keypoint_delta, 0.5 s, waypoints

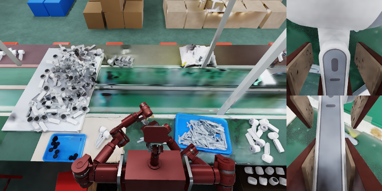R 5 1236 544, -34 73 60, 87 -1 50, 21. L -16 1231 582, -2 100 6, 88 -1 48, 44. Camera 1363, -1 82 57, 100 1 0

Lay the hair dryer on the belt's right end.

R500500500518500510482500490 L488467494496501499503500505
